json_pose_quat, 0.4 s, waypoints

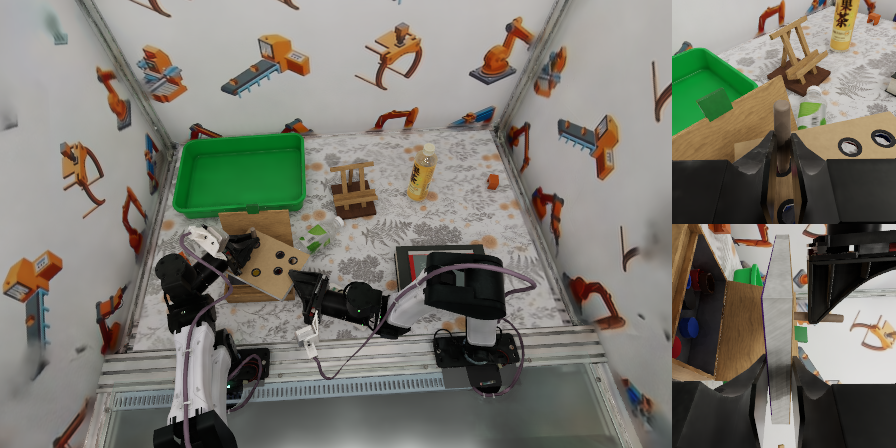R 157 130 151, 33 95 0, 4 -2 100, 17. L 245 221 200, 73 -68 3, -68 -73 -4, 11. Camera -193 27 950, 52 -1 -85, -5 -100 -2
{"right": {"position": [0.157, 0.130, 0.151], "rotation": [0.101, 0.132, 0.693, 0.701], "gripper": 0.017}, "left": {"position": [0.245, 0.221, 0.200], "rotation": [0.250, 0.644, -0.267, 0.672], "gripper": 0.011}}

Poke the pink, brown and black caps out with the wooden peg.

{"right": {"position": [0.157, 0.130, 0.163], "rotation": [0.102, 0.131, 0.680, 0.714], "gripper": 0.000}, "left": {"position": [0.244, 0.224, 0.184], "rotation": [0.258, 0.657, -0.248, 0.664], "gripper": 0.004}}
